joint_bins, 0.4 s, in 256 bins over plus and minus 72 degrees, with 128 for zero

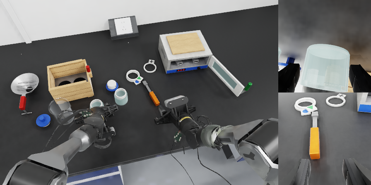R joints 21 109 -38 18 -37 -7, 417 -174 47, 86 14 -49, 16 -99 1, 37. L joints -32 121 -71 88 20 62, 478 98 32, 74 -3 -67, -7 99 -13, 57. Camera 18 34 778, 55 -13 -82, -23 -97 0

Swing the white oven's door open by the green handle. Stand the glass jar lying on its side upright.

128 130 128 127 128 130 99 128 128 128 128 128 128 108
